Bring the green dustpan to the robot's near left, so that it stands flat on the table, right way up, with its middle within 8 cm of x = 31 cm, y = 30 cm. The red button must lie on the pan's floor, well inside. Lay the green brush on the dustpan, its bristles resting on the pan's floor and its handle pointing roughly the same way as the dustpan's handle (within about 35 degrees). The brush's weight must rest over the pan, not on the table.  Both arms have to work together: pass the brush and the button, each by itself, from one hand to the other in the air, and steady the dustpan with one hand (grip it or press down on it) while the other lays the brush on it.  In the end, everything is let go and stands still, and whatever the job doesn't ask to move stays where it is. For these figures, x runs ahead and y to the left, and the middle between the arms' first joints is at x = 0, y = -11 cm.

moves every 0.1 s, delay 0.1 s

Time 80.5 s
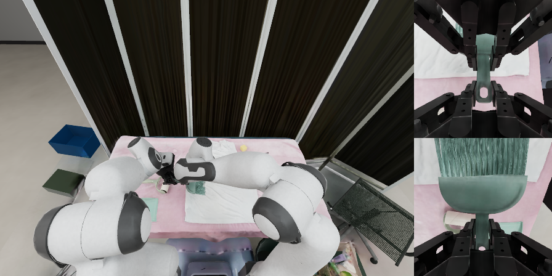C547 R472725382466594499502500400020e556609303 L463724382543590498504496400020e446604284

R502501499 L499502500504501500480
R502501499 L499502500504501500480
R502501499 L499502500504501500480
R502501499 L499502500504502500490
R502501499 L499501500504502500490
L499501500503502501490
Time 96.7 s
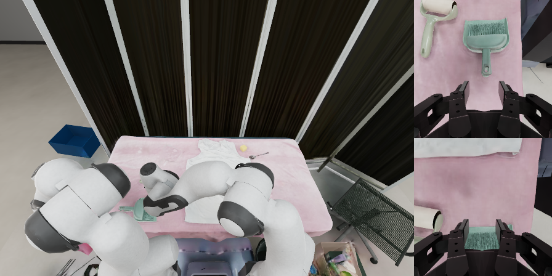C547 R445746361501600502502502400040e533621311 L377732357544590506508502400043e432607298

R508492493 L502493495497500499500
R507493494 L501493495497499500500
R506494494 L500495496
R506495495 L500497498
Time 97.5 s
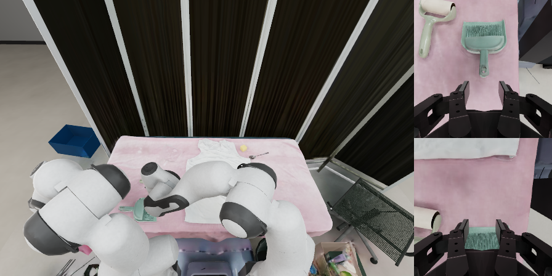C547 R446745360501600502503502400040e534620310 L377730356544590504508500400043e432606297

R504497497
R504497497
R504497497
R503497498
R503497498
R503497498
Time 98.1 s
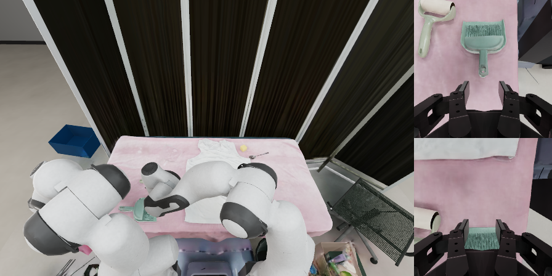C547 R446745360500600501503501400040e534620310 L377730356544590503509500400043e432606297

R503497499
R502498499
R502498499
R502498499
R502498499
R502498499
R502498499
R502498499
R502499500
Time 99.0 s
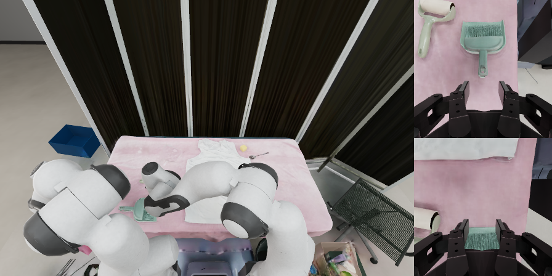C547 R446744360500600501503501400040e535620310 L377730355544590503509500400043e432606297

R501499500
hold
hold
hold
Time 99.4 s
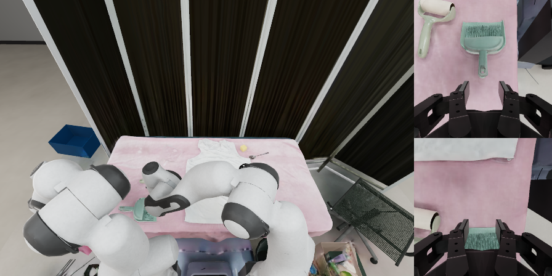C547 R447744359500600501503501400040e535619309 L377730355544590504509500400043e432606297

hold
hold
hold
hold
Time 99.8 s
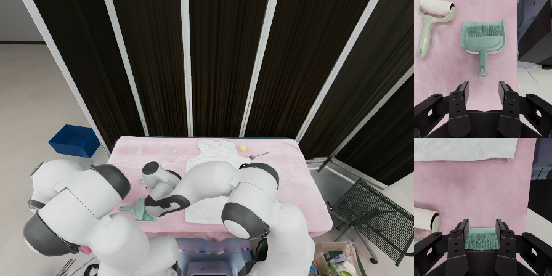C547 R447744359500600501503501400040e535619309 L377730355544590504509500400043e432606297

hold
hold
hold
hold
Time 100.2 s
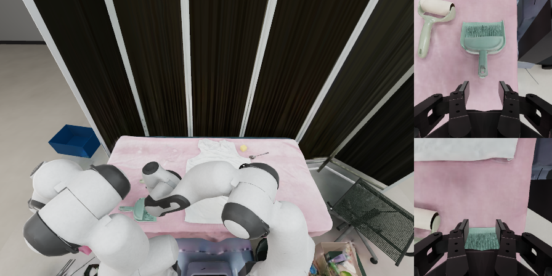C547 R447744359500600501503501400040e535619309 L377730355544590504509500400043e432606297

hold
hold
hold
hold
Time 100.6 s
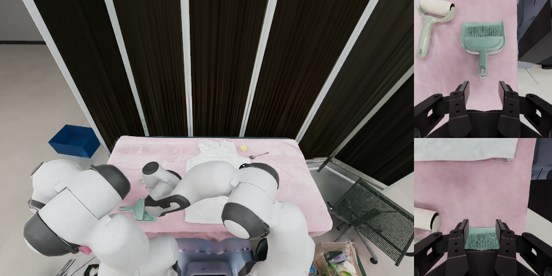C547 R447744359500600501503501400040e535619309 L377730355544590503509500400043e432606297

done
